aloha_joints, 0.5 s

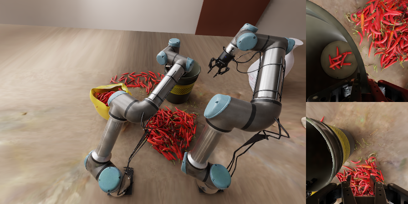R joints 64 -69 49 -60 -74 -164, 608 -375 431, -4 31 -95, -70 -69 -20, 45. L joints 51 -45 30 -77 -90 -82, 696 -97 315, 3 -3 -100, -68 74 -4, 10. Camera -75 68 985, 62 -1 -79, -2 -100 0
[0.890, -0.785, 0.517, -1.345, -1.576, -1.424, 0.12, 1.109, -1.197, 0.851, -1.045, -1.300, -2.864, 0.52]

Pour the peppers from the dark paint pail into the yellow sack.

[0.904, -0.833, 0.516, -1.307, -1.588, -1.298, 0.00, 1.093, -1.224, 0.927, -1.122, -1.266, -2.718, 0.52]
